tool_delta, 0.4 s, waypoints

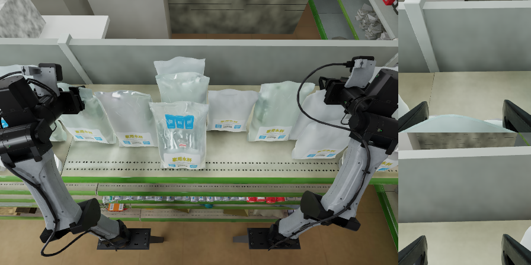R 410 499 435, 0 39 92, 100 1 0, 62. L -371 495 394, 0 44 90, 100 -1 0, 62. Camera 988, 1 89 45, 100 -1 0

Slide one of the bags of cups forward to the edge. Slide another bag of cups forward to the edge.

R495499502500498500499 L495501502498499501499
